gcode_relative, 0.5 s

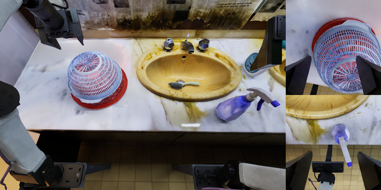R 277 -353 300, 46 0 -89, -1 -100 -1, 87. L 465 282 206, 45 12 -89, 25 -97 0, 87. Camera 51 -16 558, 46 1 -89, 1 -100 0

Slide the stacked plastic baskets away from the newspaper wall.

T2 G91 G1 X21.1 Y-8.9 Z-16.4 A0.4 B-0.4 C2.2 S87.0
